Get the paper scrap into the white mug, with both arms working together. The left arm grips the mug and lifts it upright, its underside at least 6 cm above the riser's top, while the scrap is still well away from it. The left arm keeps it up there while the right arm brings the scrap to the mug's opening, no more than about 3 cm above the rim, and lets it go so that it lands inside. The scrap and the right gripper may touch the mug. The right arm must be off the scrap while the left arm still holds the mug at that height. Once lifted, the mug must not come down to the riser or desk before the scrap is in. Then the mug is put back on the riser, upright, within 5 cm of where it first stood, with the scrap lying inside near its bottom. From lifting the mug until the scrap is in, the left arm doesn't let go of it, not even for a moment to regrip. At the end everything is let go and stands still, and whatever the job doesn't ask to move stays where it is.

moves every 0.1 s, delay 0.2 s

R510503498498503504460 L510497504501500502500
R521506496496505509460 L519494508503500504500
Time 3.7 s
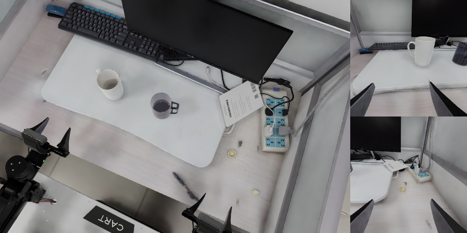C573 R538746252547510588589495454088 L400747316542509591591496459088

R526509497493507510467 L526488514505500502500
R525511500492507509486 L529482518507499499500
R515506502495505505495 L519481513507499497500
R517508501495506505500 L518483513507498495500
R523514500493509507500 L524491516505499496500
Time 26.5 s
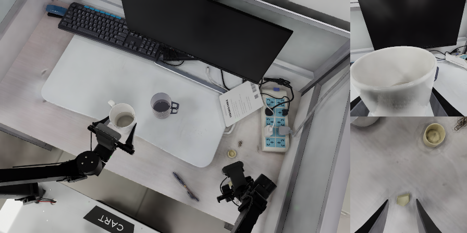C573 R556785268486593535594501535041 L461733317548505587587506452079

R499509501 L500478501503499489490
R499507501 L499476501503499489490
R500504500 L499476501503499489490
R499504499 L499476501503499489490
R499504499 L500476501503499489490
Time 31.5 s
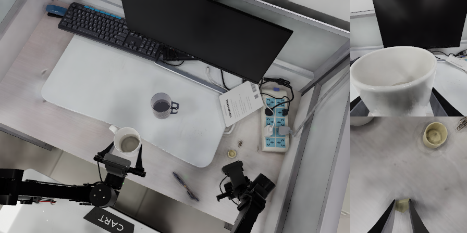C573 R557787270485592536594501535020 L465732298531502595595506469079

R500502498 L501485500499500492490
R500502499 L501486500499501492490
R500502498 L501486500499501492490
R500502499 L500484500500500491490
R500502499 L501484500500500491490
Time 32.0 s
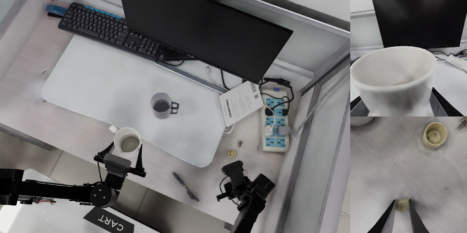C573 R557787270485592536594501535020 L465732298531502595595506469079

R500502499 L501484500500500491490
R500502498 L501486500500501492490
R500502498 L500486500500501492490
R499491499 L501486500499501492490
R499480499 L501486500499500492490
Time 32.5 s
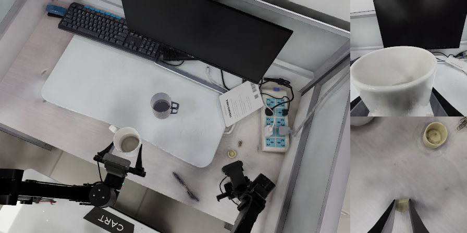C573 R557787270485592536594501535020 L465732298531501595595505469079

R499482499 L501485500500500492490
R501487502 L501484500500500491490
R500494502 L501484500500500491490
R501495502 L501486500499501492490
R501495503 L501486500499501492490
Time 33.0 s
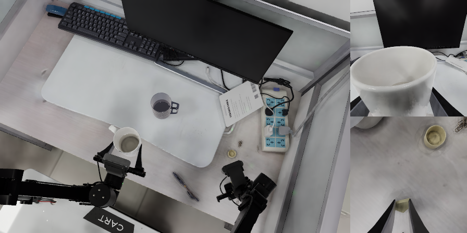C573 R556783268485593534593502536020 L465732298531501595595505469079

R501495503 L501485500500500492490
R501496503 L501484500500500491490
R501496503 L501484500500500491490
R501496503 L501485500499500492490
R501496502 L501486500499500492490
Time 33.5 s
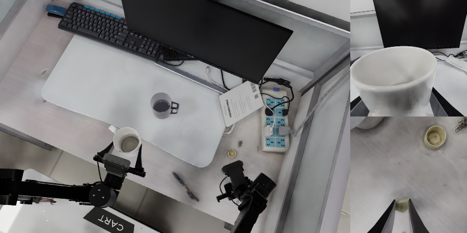C573 R556783269485593534593502536020 L465732298531501595595505469079

R501496502 L501486500499500492490
R501496502 L501484500500500491490
R501497502 L501484500500500491490
R501497502 L501484500500500491490
R501497502 L501485500499501492490
